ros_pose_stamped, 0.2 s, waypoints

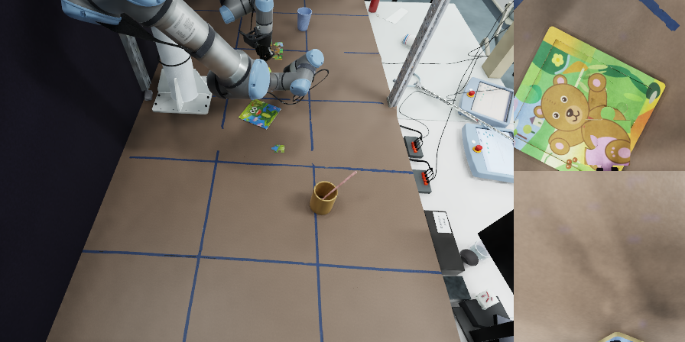R 432 93 19, -53 40 -75, -60 -80 0, 0. L 366 197 58, 0 0 -100, -68 73 0, 10. Camera 408 -1134 1004, -3 57 -82, 100 5 0
right_pose: {position: {x: 0.4319, y: 0.0928, z: 0.0193}, orientation: {x: -0.887, y: 0.297, z: 0.334, w: 0.114}}
right_gripper: {position: 0.0002}
left_pose: {position: {x: 0.3658, y: 0.1970, z: 0.0576}, orientation: {x: 0.364, y: -0.931, z: 0.000, w: 0.002}}
left_gripper: {position: 0.0098}

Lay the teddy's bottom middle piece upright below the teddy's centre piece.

right_pose: {position: {x: 0.4319, y: 0.0890, z: 0.0153}, orientation: {x: -0.887, y: 0.300, z: 0.334, w: 0.111}}
right_gripper: {position: 0.0004}
left_pose: {position: {x: 0.3659, y: 0.1980, z: 0.0592}, orientation: {x: 0.373, y: -0.928, z: 0.000, w: 0.002}}
left_gripper: {position: 0.0000}
